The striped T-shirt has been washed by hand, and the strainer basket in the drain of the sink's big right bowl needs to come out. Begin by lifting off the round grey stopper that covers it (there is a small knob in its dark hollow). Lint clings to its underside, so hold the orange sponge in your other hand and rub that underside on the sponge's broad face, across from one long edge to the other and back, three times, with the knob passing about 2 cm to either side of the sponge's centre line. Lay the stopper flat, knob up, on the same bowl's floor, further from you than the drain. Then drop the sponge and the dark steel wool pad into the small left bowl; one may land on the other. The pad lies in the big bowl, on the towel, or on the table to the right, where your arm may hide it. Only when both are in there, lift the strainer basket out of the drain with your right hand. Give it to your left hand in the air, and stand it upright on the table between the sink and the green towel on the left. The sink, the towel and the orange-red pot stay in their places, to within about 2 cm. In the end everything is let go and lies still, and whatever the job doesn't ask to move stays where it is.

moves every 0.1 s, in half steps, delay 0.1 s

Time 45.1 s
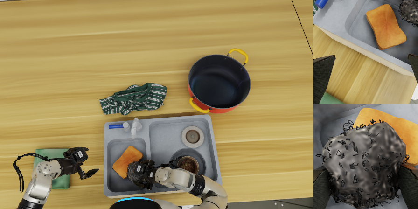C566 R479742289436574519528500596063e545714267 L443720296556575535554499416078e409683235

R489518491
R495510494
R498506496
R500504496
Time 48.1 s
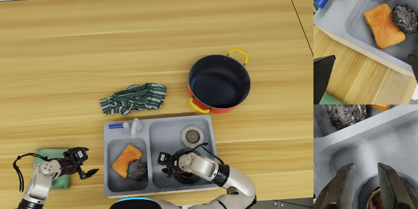C566 R506737294450586508528508596025e562694269 L443720296556575535554499416078e409683235

R597518558497494494500
R586534551499494494500
R578542546499494494500
R554534536502496496500
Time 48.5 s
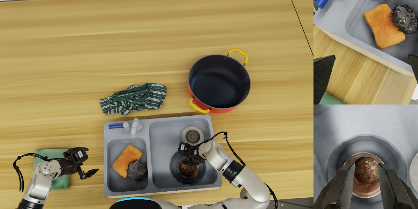C566 R524742301454589502527512595025e567686265 L443720296556575535554499416078e409683235

R540524532504496498500
R515508523506496501500
R502500518508496501500
R494494515508498503500
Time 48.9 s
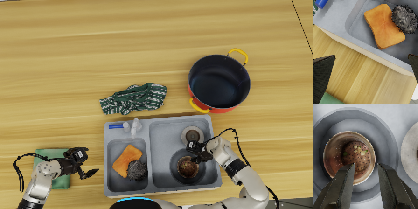C566 R531747304457590499527514595025e567687265 L443720296556575535554499416078e409683235

R491492513508498503500
R491490513506498503500
R490490515508496503500
R492490515506498503500
